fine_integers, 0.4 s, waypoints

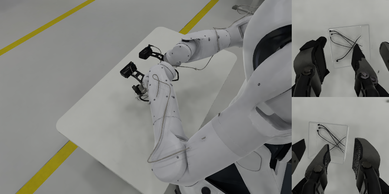R 445 24 114, 53 21 -82, 11 -98 -17, 34. L 445 109 114, 53 -21 -82, -11 -98 18, 33. Camera 93 562 824, 34 -48 -81, -81 -58 0
44503,2393,11439,-28235,-874,-8247,3357,44507,10869,11432,28165,-832,8270,3337

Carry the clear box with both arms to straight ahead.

44201,3070,3227,-28276,-815,-8093,3226,44376,11653,3174,28227,-776,8150,3240
